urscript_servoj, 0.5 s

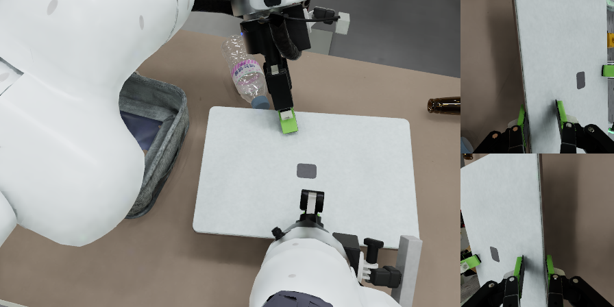R joints 147 45 -85 -138 16 161 142, 381 36 93, 67 -2 -75, -74 -9 -66, 32. L joints -33 41 28 -73 -45 79 74, 551 96 100, -52 -38 -77, -80 -11 60, 40. Camera 27 58 747, 56 14 -81, 24 -97 0
servoj([2.5626, 0.7891, -1.4855, -2.4022, 0.2854, 2.8146, 2.4796]) # right
rq_move(164) # right
servoj([-0.5710, 0.7196, 0.4897, -1.2726, -0.7827, 1.3856, 1.2983]) # left
rq_move(140) # left

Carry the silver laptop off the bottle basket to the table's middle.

servoj([2.5709, 0.8510, -1.4773, -2.4550, 0.3267, 2.8272, 2.5425]) # right
rq_move(255) # right
servoj([-0.5676, 0.8494, 0.4146, -1.0975, -0.7793, 1.3428, 1.2760]) # left
rq_move(255) # left
